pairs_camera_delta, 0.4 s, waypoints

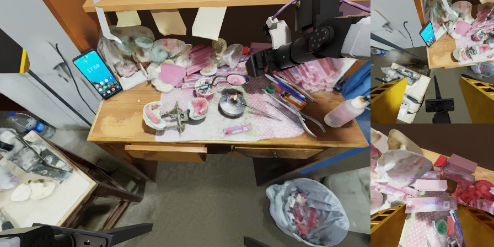R 245 -189 516, -18 -15 97, 94 -32 12, 83. L -302 -97 256, 13 3 99, 99 11 -13, 93. Camera 612, -6 -49 -87

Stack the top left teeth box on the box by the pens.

R: position x=+1 y=-5 z=-3 rotation rx=+1.6 ry=+0.6 rz=+0.1 grip=-11 | L: position x=+0 y=+0 z=+0
